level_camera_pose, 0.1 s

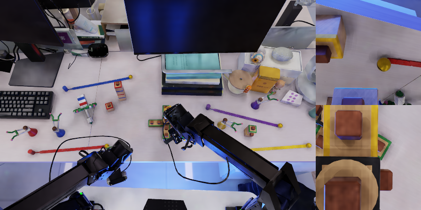R 72 836 283, -6 94 34, 85 -13 50, 32. L -202 857 205, -13 87 48, -95 2 -31, 31. Camera 945, -2 90 43, 100 3 0
R518709321494594534585487550032 L449714301487587548405502469031

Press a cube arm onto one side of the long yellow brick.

R517712324496591540598496519018 L448714301484586548405500468019
